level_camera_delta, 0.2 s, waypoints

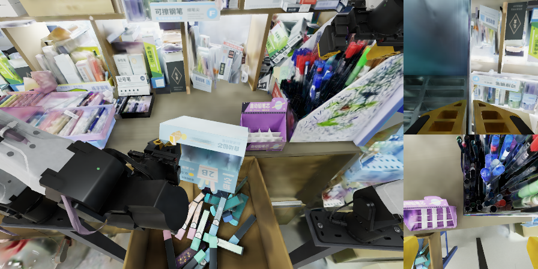R 332 172 415, 3 86 51, 100 0 -7, 94. L -77 309 273, 29 16 94, -96 2 29, 3. Camera 499, -2 72 69, 100 2 0

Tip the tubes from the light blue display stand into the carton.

R500500500 L501504500499500501498
